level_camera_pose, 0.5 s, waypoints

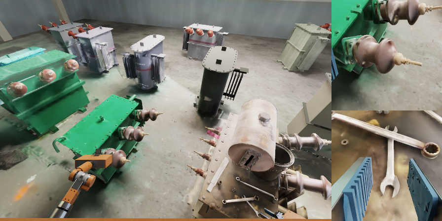R 517 905 180, -39 65 66, 86 1 51, 28. L -385 806 464, 0 69 73, 100 0 1, 88. Base. Camera 969, 0 68 73, 100 0 0
R629726295461565566586501551028 L404701366500569573600500501088 B500500500

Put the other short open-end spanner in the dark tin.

R625738302461564566586501551027
